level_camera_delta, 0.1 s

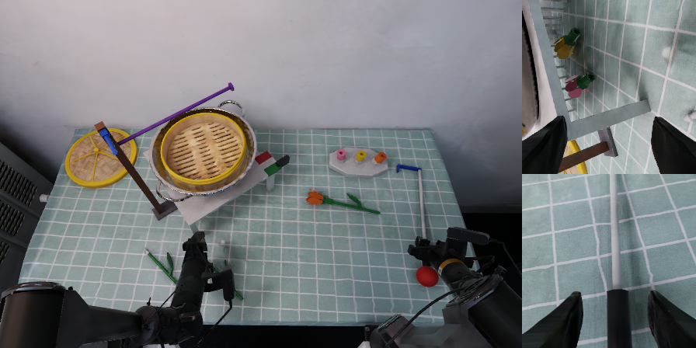R 439 798 247, 14 74 66, 97 1 -23, 44. L -150 754 226, -1 56 83, 3 83 -56, 59. Camera 849, 0 87 50, 100 0 0

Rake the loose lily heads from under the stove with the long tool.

R504508508499500499499 L500500500500500500501
